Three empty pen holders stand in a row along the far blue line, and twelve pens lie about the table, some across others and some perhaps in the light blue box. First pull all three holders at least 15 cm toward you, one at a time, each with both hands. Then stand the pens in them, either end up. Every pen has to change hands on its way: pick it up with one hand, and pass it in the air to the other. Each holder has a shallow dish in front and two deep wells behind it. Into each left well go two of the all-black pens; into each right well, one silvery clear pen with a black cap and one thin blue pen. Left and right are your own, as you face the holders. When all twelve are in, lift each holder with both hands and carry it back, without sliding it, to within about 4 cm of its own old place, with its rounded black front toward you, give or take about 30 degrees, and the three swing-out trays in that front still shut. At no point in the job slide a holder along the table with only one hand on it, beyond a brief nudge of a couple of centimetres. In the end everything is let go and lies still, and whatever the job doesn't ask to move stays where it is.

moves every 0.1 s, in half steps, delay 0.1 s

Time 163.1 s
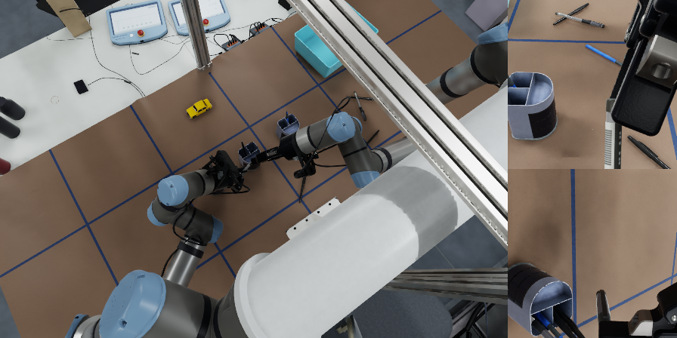C572 R505752338426567493441430461036 L496764335559571539555500416010

R492508501 L510494500
R494504501500500500465 L506498499
R497502500500500500465 L504500501
R497500500500500500465
hold
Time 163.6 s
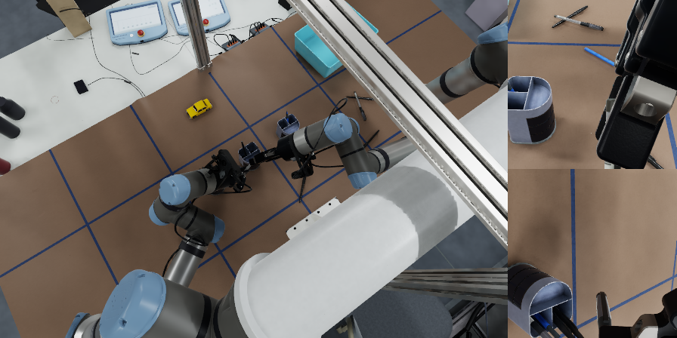C572 R503753338426567493441430461036 L497763335559571539555500416010

R499500502500500500473 L503500500
R500500500500500500488
R500500500499500502492 L501500498498500499523
R500498500499500502492 L501500498498500499523
R500498500499500502492 L501500498498500499523
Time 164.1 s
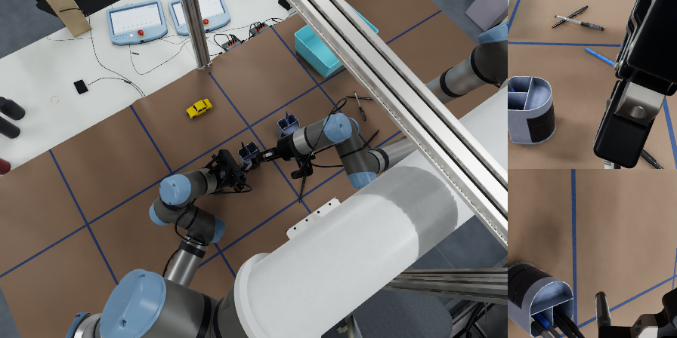C572 R503753338426567493441430461008 L497763335559571539555500416010

L501498498500500500523
R511488506 L492488494500500500519
R518480512 L482480488
R529468519 L471468481
R538460523 L461458478
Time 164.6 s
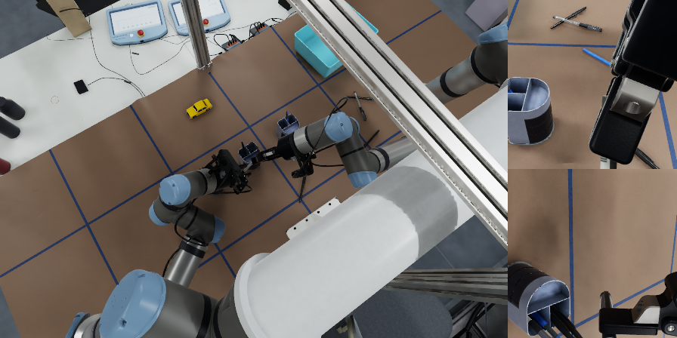C572 R504752339425566492441429461008 L497762334559571538555500416032

R532468518 L468466482
R523476513 L477474487
R515486507 L485486493
R509494505 L491492495
R506498502 L494496498
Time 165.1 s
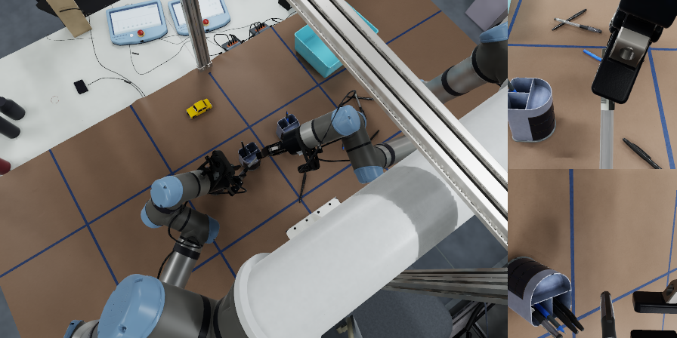C572 R507748341425566492441429461008 L493758332559571538555500416032

R504500501 L496498499
L496498499
hold
hold
hold
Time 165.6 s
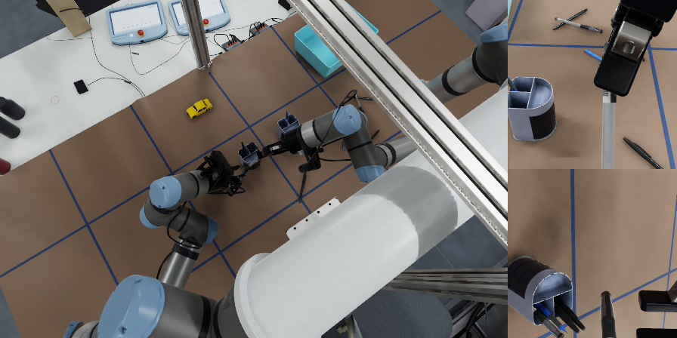C572 R508747341425566492441429461008 L493757332559571539555500416032

hold
R492512506504500495493
R477540525513498485493
R455580554525498466493
R436614590536496447493
R427636626543494429493
R432638654546494416493
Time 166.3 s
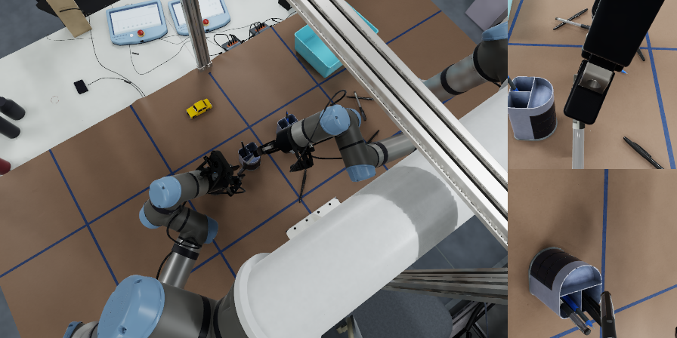C572 R505754345432573496436437456008 L492757332559571539555500416032

R448622673541496409493
R467592672534498412493
R485560656525500419493
R496534621517502439493
R501514581510502459493
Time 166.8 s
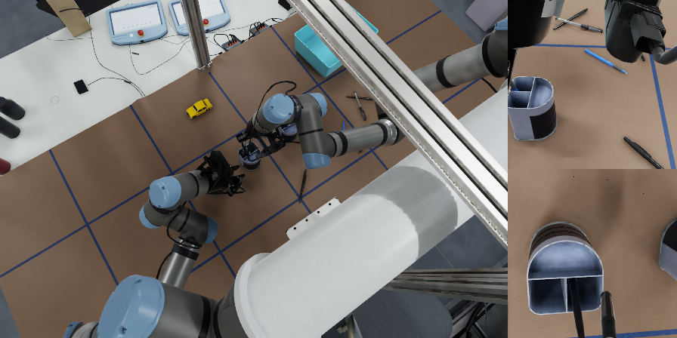C572 R497774371472595515418485445008 L492757332559571539555500416032

R500504547505502475493
R499500523503500487493
R498498512501500493493
R498498506
R497496503
